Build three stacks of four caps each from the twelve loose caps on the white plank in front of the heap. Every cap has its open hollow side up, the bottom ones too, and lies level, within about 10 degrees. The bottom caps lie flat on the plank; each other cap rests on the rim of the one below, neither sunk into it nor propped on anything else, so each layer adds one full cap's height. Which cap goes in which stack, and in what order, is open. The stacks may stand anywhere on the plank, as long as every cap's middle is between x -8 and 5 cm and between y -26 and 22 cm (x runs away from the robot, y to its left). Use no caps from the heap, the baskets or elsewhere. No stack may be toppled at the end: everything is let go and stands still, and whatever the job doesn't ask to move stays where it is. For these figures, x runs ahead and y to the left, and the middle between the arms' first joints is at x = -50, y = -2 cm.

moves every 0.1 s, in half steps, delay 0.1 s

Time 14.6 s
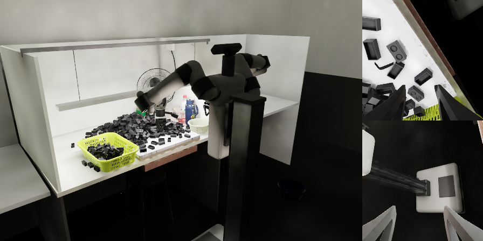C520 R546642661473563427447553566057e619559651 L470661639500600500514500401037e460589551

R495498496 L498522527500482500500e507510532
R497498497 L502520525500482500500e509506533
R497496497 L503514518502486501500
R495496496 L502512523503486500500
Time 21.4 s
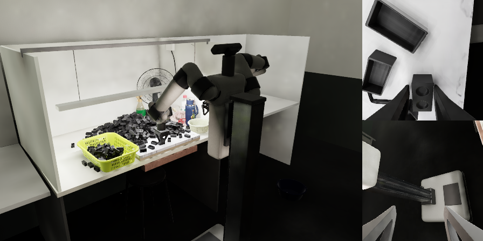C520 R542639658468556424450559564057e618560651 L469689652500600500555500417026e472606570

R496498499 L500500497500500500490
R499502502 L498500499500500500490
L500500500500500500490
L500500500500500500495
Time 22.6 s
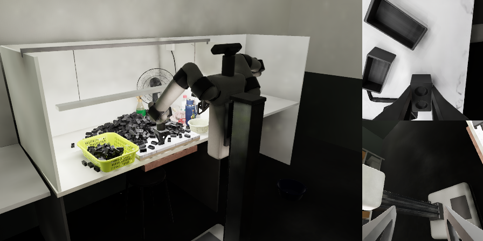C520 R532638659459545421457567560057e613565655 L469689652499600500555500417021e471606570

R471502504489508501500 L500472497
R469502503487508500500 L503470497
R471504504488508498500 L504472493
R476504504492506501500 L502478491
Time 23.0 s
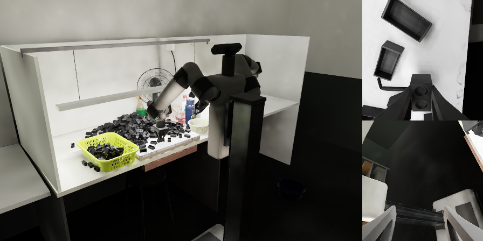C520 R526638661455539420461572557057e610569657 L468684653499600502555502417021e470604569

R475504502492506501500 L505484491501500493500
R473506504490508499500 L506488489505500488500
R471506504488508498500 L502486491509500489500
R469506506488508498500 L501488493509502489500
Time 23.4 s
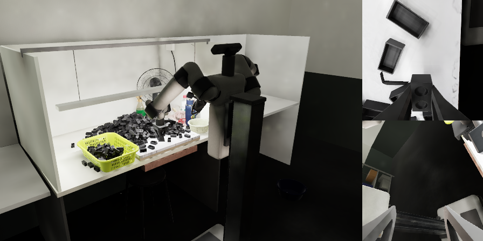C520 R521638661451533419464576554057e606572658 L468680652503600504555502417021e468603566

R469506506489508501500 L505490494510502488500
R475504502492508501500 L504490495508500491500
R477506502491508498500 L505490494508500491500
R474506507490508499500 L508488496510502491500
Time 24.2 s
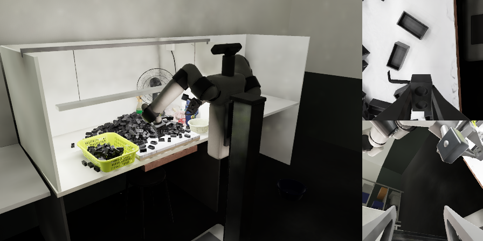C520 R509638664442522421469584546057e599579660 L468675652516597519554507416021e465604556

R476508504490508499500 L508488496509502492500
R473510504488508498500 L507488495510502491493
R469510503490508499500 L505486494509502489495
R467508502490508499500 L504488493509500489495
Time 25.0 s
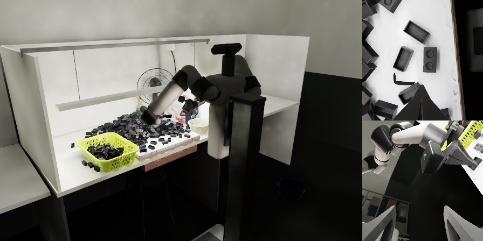C520 R502639664437514424472588539057e594584661 L468672652523593528554512417000e464606551

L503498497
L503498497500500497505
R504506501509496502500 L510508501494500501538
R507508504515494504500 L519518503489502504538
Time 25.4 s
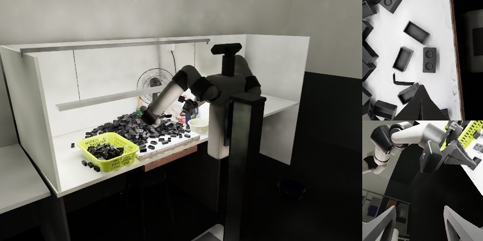C520 R502639665437514424472588539057e594584661 L468672652524593528554511417006e465606551

R512510505519492505500 L525524505486502504526
R509506502519490505500 L525520505485502503506
R512506502519490505500 L519518505486502504500
R513506500519490505500 L520520507485502506500
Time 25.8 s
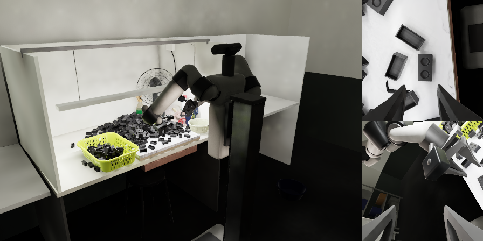C520 R503641666439521423468582547057e594584661 L472676653522595521554506416037e466606556

R514508502519488505500 L522522505483502504500
R512508502519490505500 L522520505486502504500
R514510502525488508500 L513508503493500502500
R520514504532484508500 L507502498
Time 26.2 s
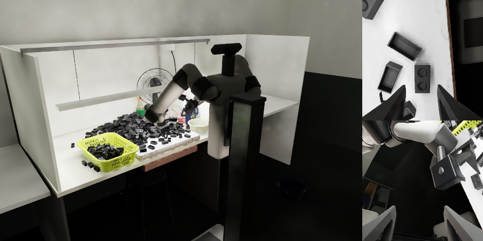C520 R505642666443528422461574555057e596582661 L475680655519597513553501415037e468607562

R521518509536484509500 L501502496
R521516509538484511500 L503502497
R520516507536482509500 L501502496
R521516509536484509500 L501502496
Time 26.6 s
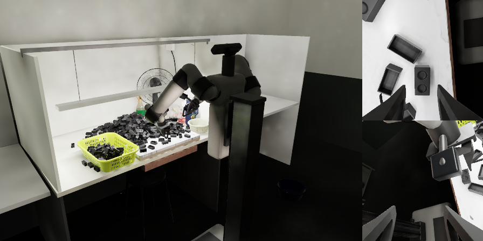C520 R508645667450542425449556566057e599580660 L475680655519597513553501415037e468607563

R519514511536484509500 L501502496
R522516508536484509500 L501502496
R521516509536484509500
R519514508535484511500
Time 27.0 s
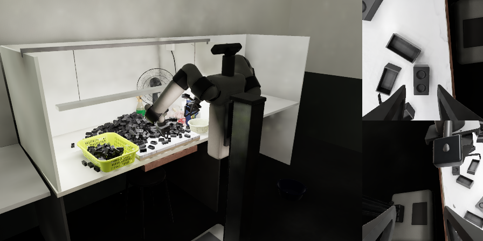C520 R512648669454557432439535571057e603577659 L475680655519597512553500415037e468607563

R513508506523490506500
R512508505519490505500
R513510506523488506500
R513510503523488506500
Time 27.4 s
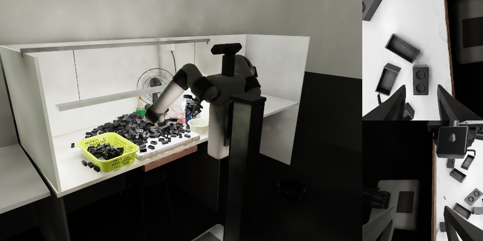C520 R514650671456566439432519571057e605575659 L475680655519597512553500415037e468607563

R513508503522490505500
R510506503520490507500
R510506503520490507500
R510506503519492505500
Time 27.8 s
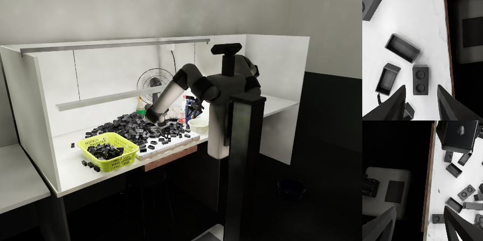C520 R517652672457572446427507568057e607573658 L475680655519597512553500415037e468607563

R509506502515492504500
R509504502515492504500
R509506502516492506500
R508506499515490504500
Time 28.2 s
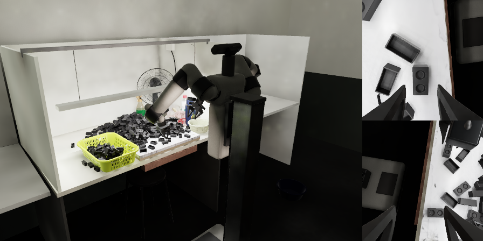C520 R518653673456576452424497565057e609572657 L475680655519598512553500415037e468607563

R507506501515492504500
R506504499510494503500
R507502498510494503500
R507504501515492504500
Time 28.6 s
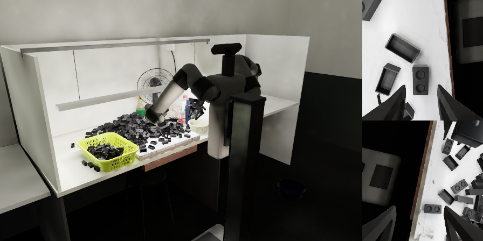C520 R519654674456579457422491562057e610571657 L475680655519598512553500415037e468607563

R507504501515490504500
R507504501515492504500
R508504499515492504500
R507502498510494503500
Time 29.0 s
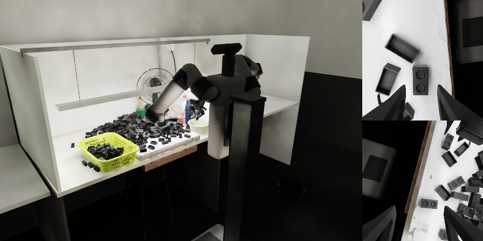C520 R520655675456582462420483557057e611570656 L475680655519598512553500415037e468607563

R504500498504496501500
hold
R499500494
R501500496
R501500496
R501500496
R501500496
R501500496
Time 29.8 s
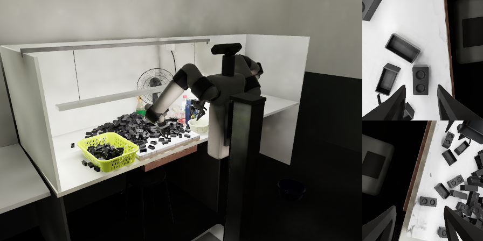C520 R521655675456582464419481556057e612570656 L475680655519598512553500415037e468607563

R501500496
hold
hold
hold
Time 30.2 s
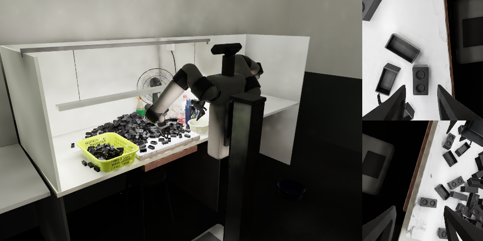C520 R521655674456582464419481555057e612570656 L475680655519598512553500415037e468607563

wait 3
L500506500
L500512500
L502514501
L503514503
L503514503
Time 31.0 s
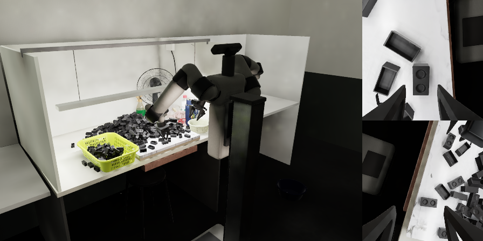C520 R521655674456582464418481555057e612570656 L475682654519598511554499416037e469607564

L502510504
L499508504
L501508506
L501510506
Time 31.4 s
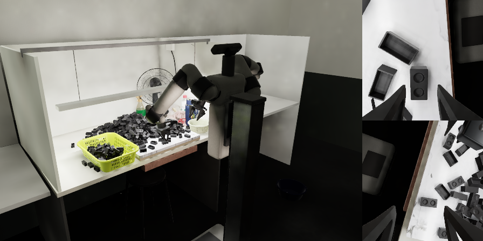C520 R521655674456582464418481555057e612570656 L475684654519598510554498416037e469608564

L501510506
L501508506
L498508506
L498508506
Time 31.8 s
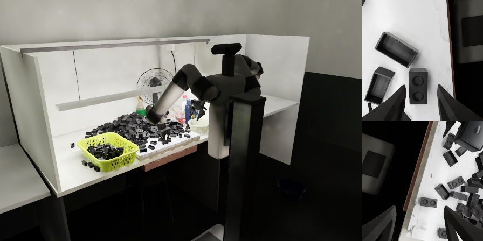C520 R521655674456582464418481555057e612570656 L475686654519598510553498416037e470609564

L499510504
L501510506
L501510506
L501506506
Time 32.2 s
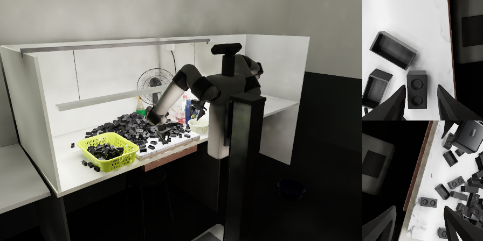C520 R521655674456582464418481555057e612570656 L476688654519598509553498415037e470609564

L499502507
L498500506
L498500506
L498498506
L498498506
L498498506
L498498506
L498498506
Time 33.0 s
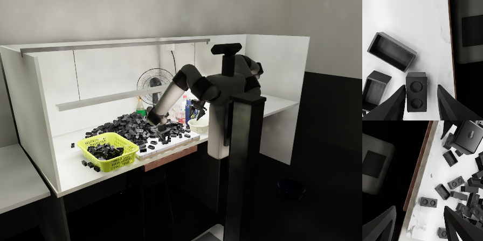C520 R521655674456582464418481555057e612570656 L476688654519598510553498415037e471610565

L499500504
hold
hold
hold
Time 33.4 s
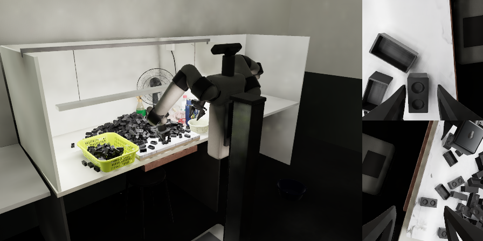C520 R521655674456582464418481555057e612570656 L476688654519598511553499415037e471610565

L496498505500500500495
L495498506500500500495
L496500505500500500490
L497500503500500500490
L499498502500500500490
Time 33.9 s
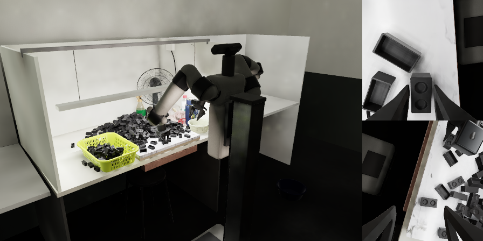C520 R521655674456582464418481555057e612570656 L475689655519598511553499415026e471610565

L499498502499500502490
L499498502499500502490
L501500498498500499490
L501500498498500499495
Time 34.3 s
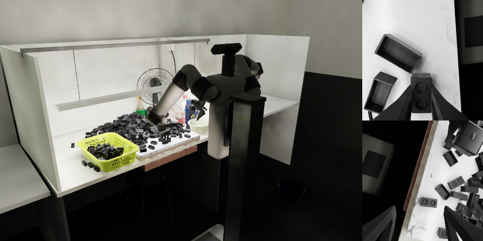C520 R521655674456582464418481555057e612570656 L475688655519598511553500415021e471610565

L500500497498500499495
R490498499491514498500 L500500497498500499495
R481496497481528495500 L500500497498500499505
R477494496475532492500 L497498495
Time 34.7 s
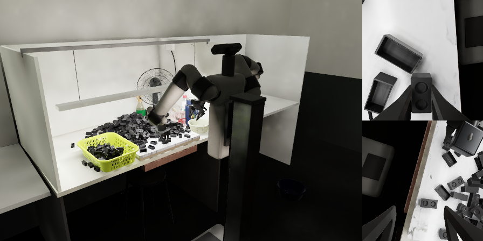C520 R520654674455581463422484560057e612570656 L475688655519598511553500415021e471610565

R477494496475530492500 L494494492
R478494495478522495500 L494482495
R483496496483516496500 L494472495
R487496500485514496500 L500464500
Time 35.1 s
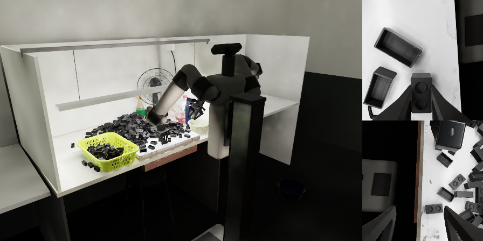C520 R517654673451578460434497575057e611570656 L474687655518598511553500415021e470609564

R487496500485514496500 L501464498
R490498502490510497500 L501474496
R487496503484514497500 L502474494506500489500
R483496502477520494500 L505470494514500480500
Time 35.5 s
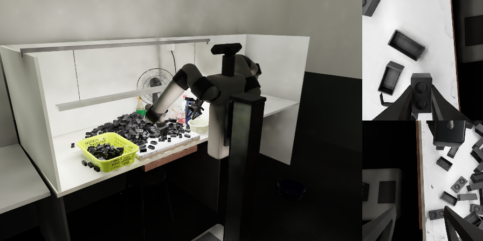C520 R515653672450575457440505580057e609571657 L474681655520597513553500415021e468607563

R485496503478518495500 L498476493515500482500
R484496497477516496500 L501484490515500482500
R484496497473518495500 L506478492518502478500
R486500498475514495500 L502476494515502482500
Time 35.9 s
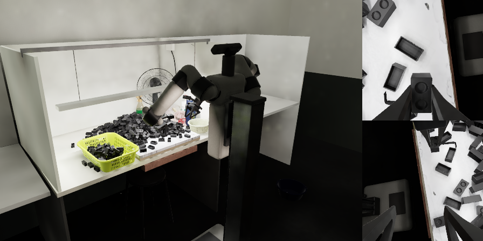C520 R511651672446569452450519584057e607573658 L474675655533592523552503415021e467608556

R486500498475514495500 L501478493515500482500
R484498497473516495500 L507474495518500478500
R485498496475514495500 L504478493517500483500
R485498496474512497500 L501478493518502481500
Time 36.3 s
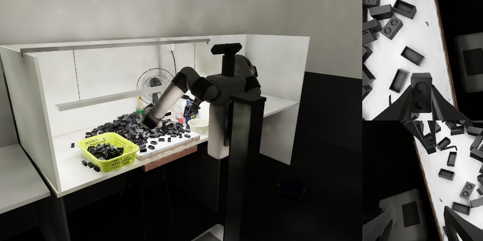C520 R509650672443563447459534584057e605575659 L474670654545583534553506415021e466610550

R483496496470514498500 L505474494519502477500
R484498497473512498500 L501478493515500482500
R487500494471510497500 L504480493515500482500
R482496493469512497500 L507472495518502478500
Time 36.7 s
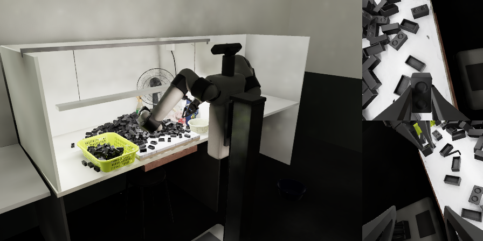C520 R506650671440554441466549580057e602578660 L474665654555571543553510416021e467612545

R484496494473512498500 L504476495515502482500
R484498494473510498500 L504478493514502480500
R484496494470510498500 L503478490516502477500
R485496496472508500500 L502484488514500480500
